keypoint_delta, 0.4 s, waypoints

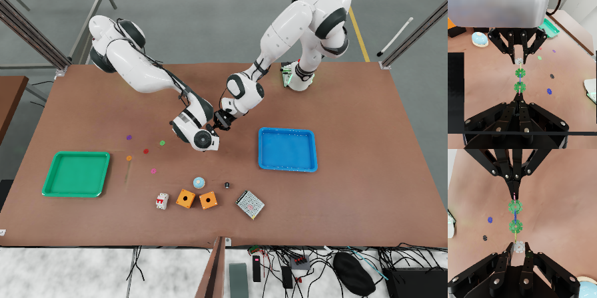R -163 942 382, -19 93 32, 61 37 -70, 30. L -68 934 467, -65 75 -14, -60 -39 70, 2. Camera 1043, -1 94 34, 100 1 0

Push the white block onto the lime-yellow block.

R498491498506511472469489514 L501500500501502497496499503
